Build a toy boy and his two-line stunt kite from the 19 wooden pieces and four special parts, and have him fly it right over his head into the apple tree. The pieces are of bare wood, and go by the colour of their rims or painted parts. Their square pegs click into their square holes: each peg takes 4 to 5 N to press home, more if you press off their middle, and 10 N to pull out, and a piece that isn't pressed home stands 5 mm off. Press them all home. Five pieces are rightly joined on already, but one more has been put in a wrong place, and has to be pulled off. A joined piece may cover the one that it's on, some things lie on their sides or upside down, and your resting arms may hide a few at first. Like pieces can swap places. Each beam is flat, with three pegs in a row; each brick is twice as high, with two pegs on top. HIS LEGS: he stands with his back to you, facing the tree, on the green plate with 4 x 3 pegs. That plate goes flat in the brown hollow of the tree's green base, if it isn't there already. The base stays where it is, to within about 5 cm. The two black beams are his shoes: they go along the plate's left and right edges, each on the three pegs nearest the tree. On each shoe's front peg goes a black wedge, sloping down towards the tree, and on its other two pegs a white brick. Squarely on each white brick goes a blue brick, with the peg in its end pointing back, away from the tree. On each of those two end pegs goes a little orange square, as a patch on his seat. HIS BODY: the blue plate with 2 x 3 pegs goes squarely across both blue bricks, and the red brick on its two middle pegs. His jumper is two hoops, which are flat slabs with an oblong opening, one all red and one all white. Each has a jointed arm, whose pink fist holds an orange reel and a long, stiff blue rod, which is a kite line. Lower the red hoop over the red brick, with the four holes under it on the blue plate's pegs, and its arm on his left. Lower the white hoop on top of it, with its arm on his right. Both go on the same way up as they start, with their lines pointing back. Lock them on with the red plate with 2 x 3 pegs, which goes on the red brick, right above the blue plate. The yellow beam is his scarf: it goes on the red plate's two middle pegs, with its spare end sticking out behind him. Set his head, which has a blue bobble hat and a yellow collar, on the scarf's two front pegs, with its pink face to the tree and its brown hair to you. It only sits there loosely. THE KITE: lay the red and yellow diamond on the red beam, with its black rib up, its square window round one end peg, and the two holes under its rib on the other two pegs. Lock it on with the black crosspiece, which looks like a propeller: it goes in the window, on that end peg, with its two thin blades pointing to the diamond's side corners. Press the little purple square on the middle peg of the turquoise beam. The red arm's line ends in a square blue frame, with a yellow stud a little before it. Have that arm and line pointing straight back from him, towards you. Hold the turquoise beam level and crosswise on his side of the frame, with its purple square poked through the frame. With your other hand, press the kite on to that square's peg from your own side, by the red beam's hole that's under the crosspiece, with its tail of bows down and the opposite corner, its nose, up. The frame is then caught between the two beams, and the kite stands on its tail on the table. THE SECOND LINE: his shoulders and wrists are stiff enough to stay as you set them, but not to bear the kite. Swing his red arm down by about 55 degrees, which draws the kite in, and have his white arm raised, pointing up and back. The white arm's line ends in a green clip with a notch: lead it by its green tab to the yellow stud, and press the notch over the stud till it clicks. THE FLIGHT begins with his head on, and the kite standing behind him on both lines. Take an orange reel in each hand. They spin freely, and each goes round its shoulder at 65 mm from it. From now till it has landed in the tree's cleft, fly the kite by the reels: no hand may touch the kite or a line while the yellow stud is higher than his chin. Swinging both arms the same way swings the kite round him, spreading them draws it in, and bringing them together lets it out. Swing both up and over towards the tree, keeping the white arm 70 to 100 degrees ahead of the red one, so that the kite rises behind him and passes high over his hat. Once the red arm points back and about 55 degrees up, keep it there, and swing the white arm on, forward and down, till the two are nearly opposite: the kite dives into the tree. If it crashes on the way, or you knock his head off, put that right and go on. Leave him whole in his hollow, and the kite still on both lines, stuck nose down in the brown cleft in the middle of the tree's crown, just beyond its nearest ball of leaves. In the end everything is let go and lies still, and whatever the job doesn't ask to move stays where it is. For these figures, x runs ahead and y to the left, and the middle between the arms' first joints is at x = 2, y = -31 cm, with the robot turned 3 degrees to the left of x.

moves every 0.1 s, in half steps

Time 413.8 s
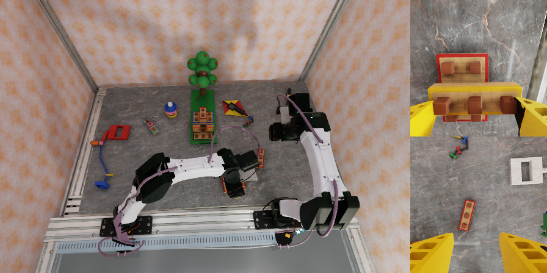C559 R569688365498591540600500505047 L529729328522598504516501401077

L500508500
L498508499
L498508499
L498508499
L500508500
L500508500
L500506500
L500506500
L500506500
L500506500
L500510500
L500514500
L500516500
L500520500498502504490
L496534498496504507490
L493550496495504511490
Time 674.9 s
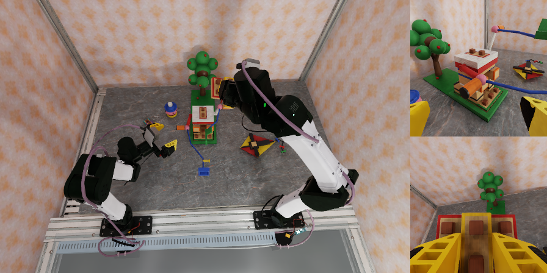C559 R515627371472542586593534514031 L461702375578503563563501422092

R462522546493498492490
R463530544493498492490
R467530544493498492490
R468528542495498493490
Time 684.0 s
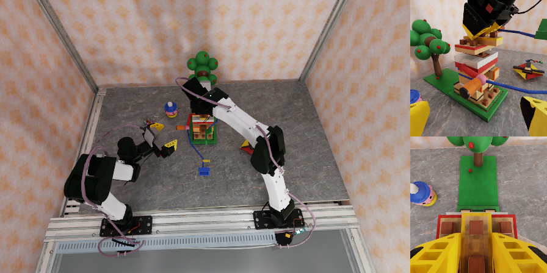C559 R495692404498577564600500502031 L461702375578503563563501422092

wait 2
R501506498
R501506498
R501506498
R501506498
R501506498
R501506498
R501506498
R501506498
R501506498
R501506498
R501506498
R501506498
R501506498
R503506499
R504506497
R504506497
R504506497
R504506497
R504506497
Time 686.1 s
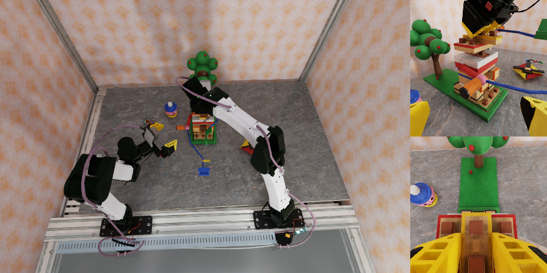C559 R494692404498577564600501502031 L461702375578503563563501422092

R504504497
hold
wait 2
R500502500
R500506500
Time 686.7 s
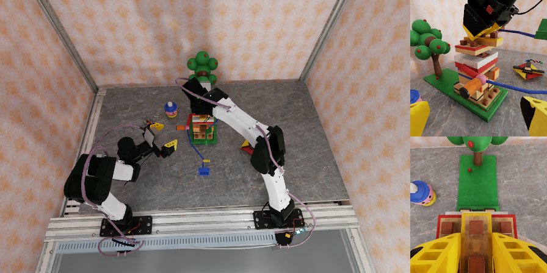C559 R495693404499577563600500502031 L461702375578503563563501422092

R500508500
R499508502
hold
hold
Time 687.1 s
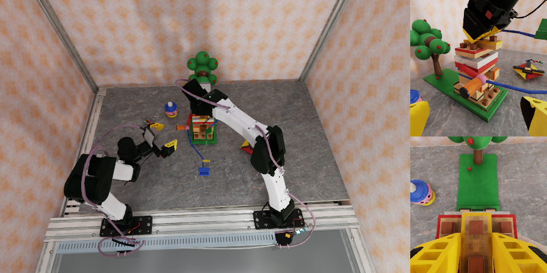C559 R495694404499577563600500502031 L461702375578503563563501422092

hold
hold
R500504500
R500510500503500499490
R503538495494498495490
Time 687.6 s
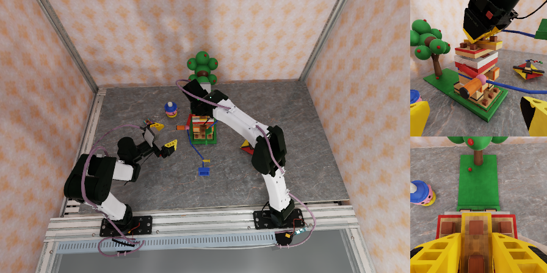C559 R495694404498577564600501502031 L461702375578503563563501422092

R504564488483498489490
R508590479474496485490
R512616472465496480490
R516640463456494476490
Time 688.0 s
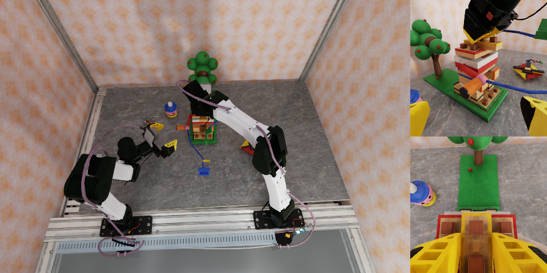C559 R495695404498577564600501502031 L461702375578503563563501422092

R521662453449494472490
R521658454451494473490
R520652456451494473490
R520650456451494473490
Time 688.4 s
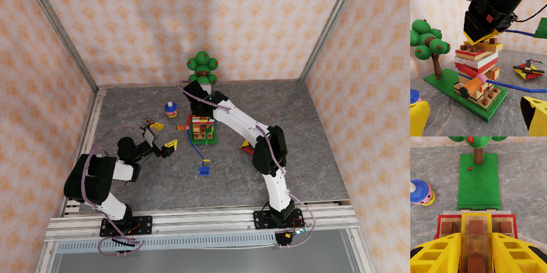C559 R495696404498577564600501502031 L461702375578503563563501422092

R521650454451494473490
R521650454451494473490
R521650454451494473490
R521650454451494473490
R521650454451494473490
R521650454451494473490
R521650454451494473490
R520650456451494473490
R520650456451494473490
R521650454451494473490
R500500500500500500490
hold
R501508498
R501510498
R501510498496500498516
R501510498496500498516
R501510498496500498514
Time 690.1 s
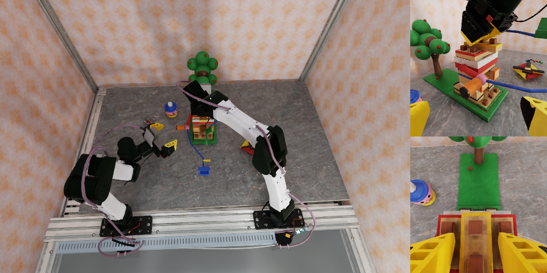C559 R495696404498577564600501502045 L461702375578503563563501422092

R501508498
R501508498
R501508498
R502488492498500499500 L501478516501498503460
R502468487501500503500 L501458534504498504460
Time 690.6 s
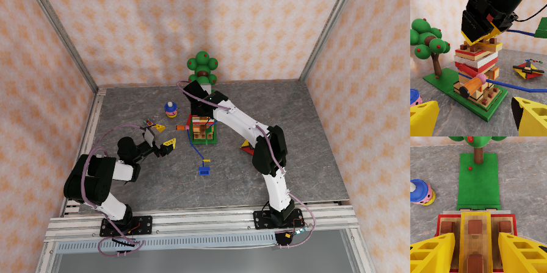C559 R495696404498577563600501502045 L461702376578503563563501422064

R503446486 L500436549507496504478
R502424483505500507500 L499426560509496504500
R503404477507498508500 L495428569503492508500
R510402467506498505500 L489426580496490512500
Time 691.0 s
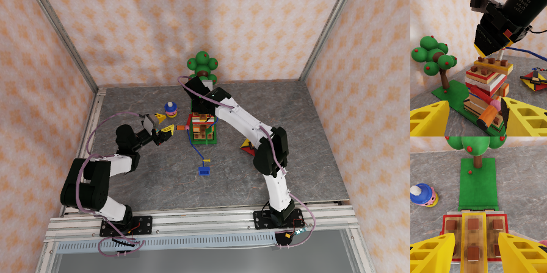C559 R496688403497576565600503501045 L462689384577500563563506423052

R523404462 L485454589488488516500
R532410458 L481490591479486519500
R533424461 L482528581475486519500
R547448468496498498500 L481564582468488520500
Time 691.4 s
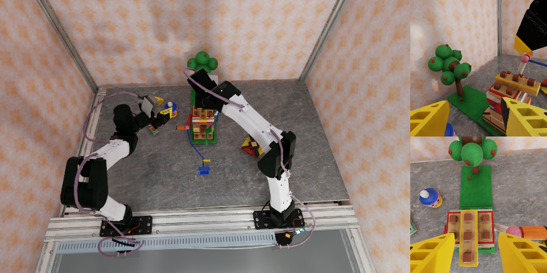C559 R500676399496575566600505501045 L460681397574507567567509426052

R563468478494498495500 L480582584465488521500
R572484482492498494500 L478580589467488522500
R559496489491498491500 L483560565476492517500
R560506487489494490500 L480556562478492518500
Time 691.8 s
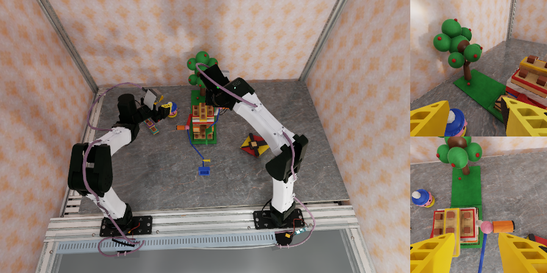C559 R510672397498576565600504499045 L457690408569521569570504428052

R563512485487492489500 L477560564475494519500
R576514482486492488500 L474562574474494521500
R586504480488492492500 L471576572471494522500
R584504475488492492500 L471588562469494522500
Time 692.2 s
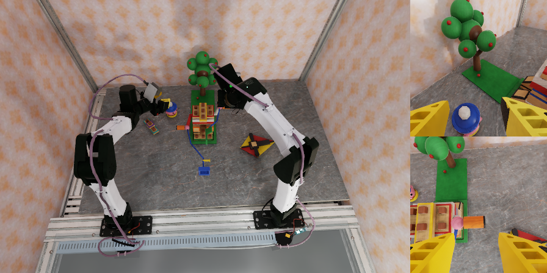C559 R521674396501580560600501498045 L454694418565531569572504430052

R576506473487490494500 L476590553469496522500
R571508470487490494500 L485588539473498518500
R572514467486488493500 L495584529478500513500
R567516464486488493500 L500578522484500510500
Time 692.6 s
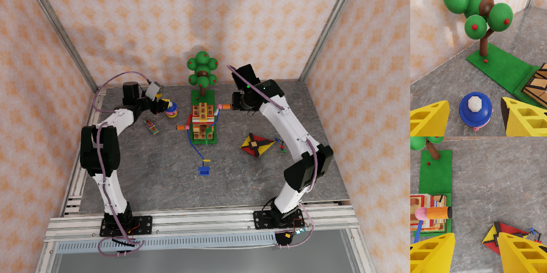C559 R536675392503583556600498498045 L451705425561545565573501431052

R569514461487488496500 L501558516487500507500
R567516455486488497500 L503536513493502505500
R563518453486488497500 L504518511
R561520450487488498500 L505512512
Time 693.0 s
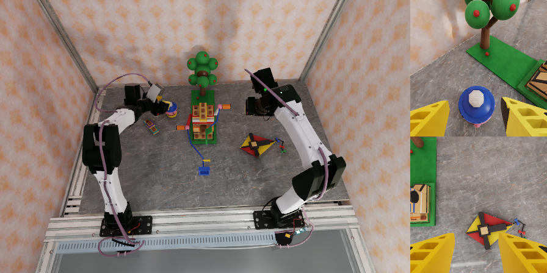C559 R549677386503586551600497498045 L451709426560548564573500432052

R556522445487488498500 L506516510
R552522445487488498500 L504518509
R550526444487488500500 L505518507
R546532444484488501500 L504516504
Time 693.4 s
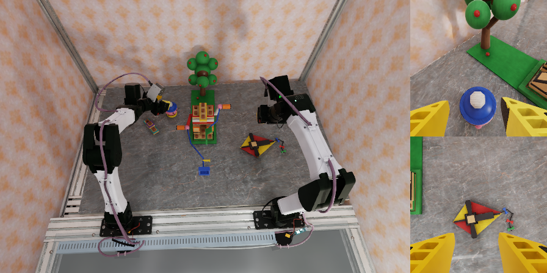C559 R560680378504588548600497499045 L451709426560548564573501432052

R541536444484488501500 L504516504
R522526460487488503500 L504516504
R514522462489486504500 L504516504
R510522467491488504500 L504516504
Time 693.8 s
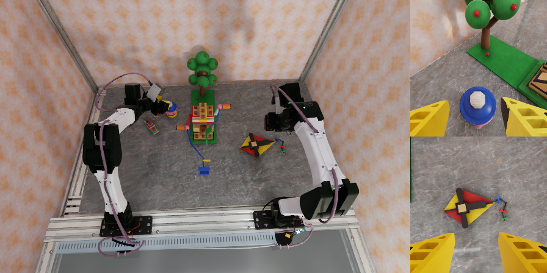C559 R566684372503590544600497500045 L451709427560548564573501431052

R512524466489490504500 L504516504
R509520469492490503500 L505514503
R506516474492490503500 L504508502
R503514477492490503500
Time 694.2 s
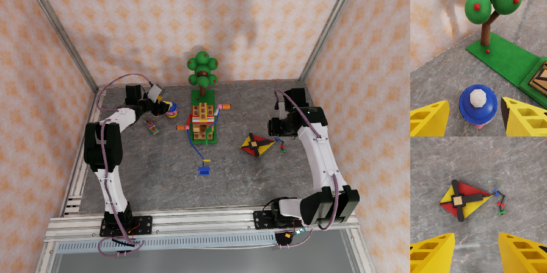C559 R569686368502591542600497501045 L451712427560550563573500431052

R504512479494492504500
R502514479494492504500
R503514477494492504500
R501512480494492504500
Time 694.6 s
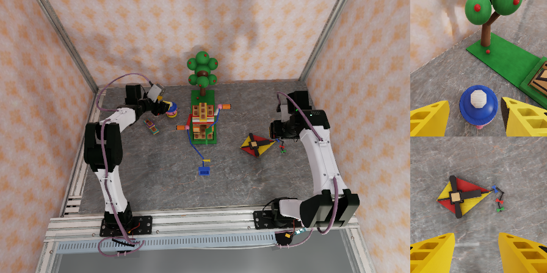C559 R570687366501591541600498502045 L451711427560550563573500431052

R498510486494492504500
R494508490494494504500
R491508491495494502500
R493508492495494502500
R494508490495494502500
R493506492495494502500
R493506492495494502500
R493506492495494502500
R493506492495494502500
R493506492495494502500
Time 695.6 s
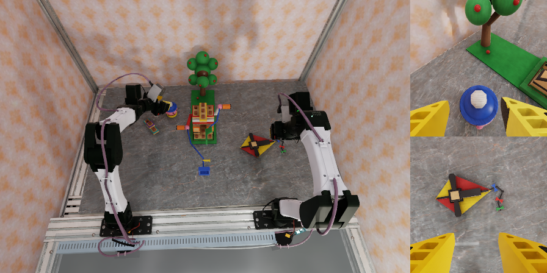C559 R571688365501592540600498502045 L451711427560549563573500431052

R493506492495494502500
R494504495496496503500
R495502497
R496502498
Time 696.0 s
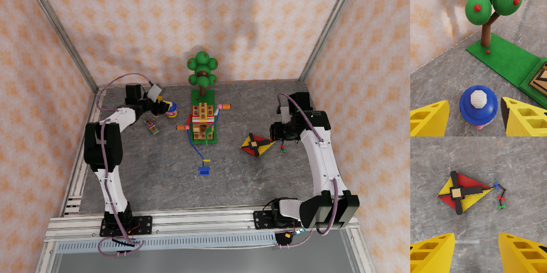C559 R570688364499592539600499504045 L451711427560549563573500431052

hold
hold
hold
R498500499502500501500
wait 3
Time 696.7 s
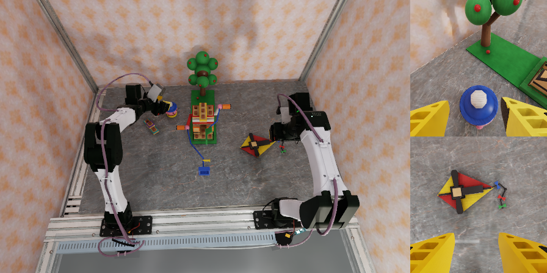C559 R570688364499592539600499504045 L451711427560549563573500431052

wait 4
R498500504
R498500504
R498498504
R500498504
R500498504
R500498504
R500498504
R500498504
R500498504 L505510503500498500500
R498498504 L510520507499496502500
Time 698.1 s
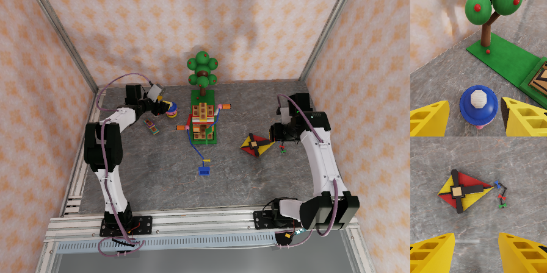C559 R570689364499592539600500504046 L451712427560550563573500431052

R498498504 L512530513497494501500
R500498504 L516534517499492502500
R501498503 L520526519502492501500
R500498504 L517514520504492500500
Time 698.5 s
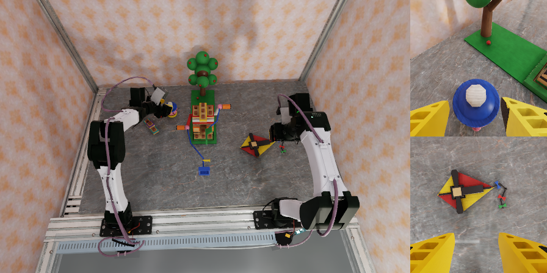C559 R570688364499592539600500504046 L453719428558554562574499432052

R500498504 L514504521507492499500
R500498504 L508496520508492497500
R501498503 L506496519508492497500
R501498503 L509498518505494498500
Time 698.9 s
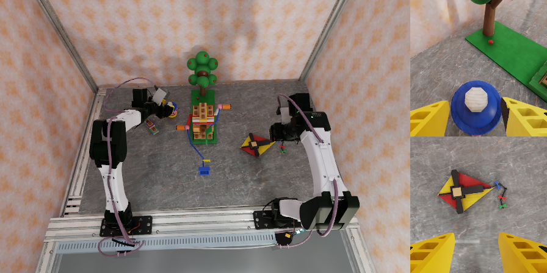C559 R570688364499592539600500504046 L453721429556554563575499434052

R500498504 L512502517505494498500
R500498504 L514506516505494498500
R500498504 L511502514505494498500
L507494513505494498500
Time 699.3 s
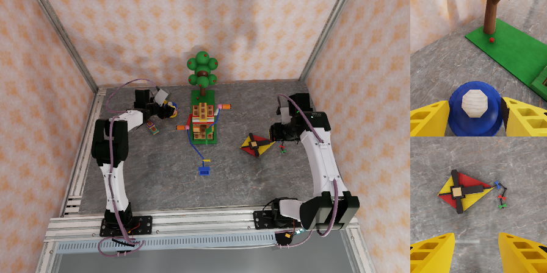C559 R570688364499592539600500504046 L455723430555554563576499435052

R500498504 L505490512505496498500
R500498504 L505488512506496496500
L505488512506496496500
L506488510506496496500
